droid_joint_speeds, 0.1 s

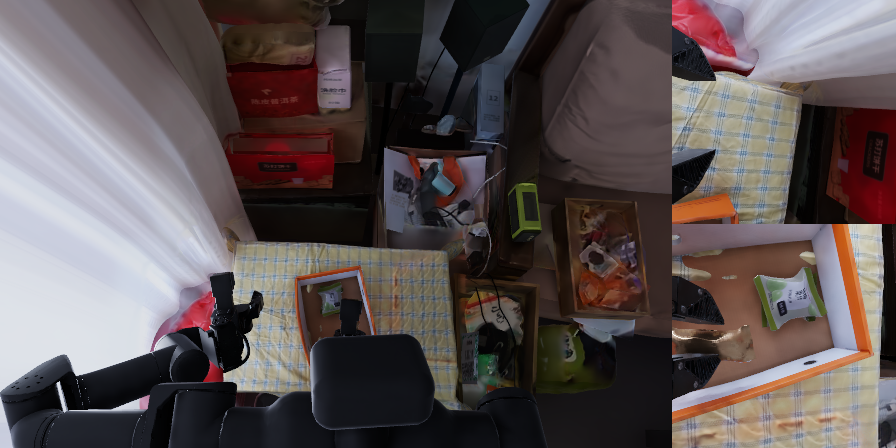R joints 17 -4 37 -121 -56 52 -78, 237 -9 77, 39 -5 -92, -5 -100 3, 28. L joints 1 78 -51 -136 89 -1 57, 308 269 137, 56 4 -83, 16 -99 6, 64. Camera 36 45 1410, 35 0 -94, 4 -100 1

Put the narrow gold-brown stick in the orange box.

[-0.18, 0.05, -0.03, 0.41, -0.03, 0.12, 0.12, 0.75, 0.00, 0.00, 0.00, 0.00, 0.00, 0.00, 0.00, 0.40]
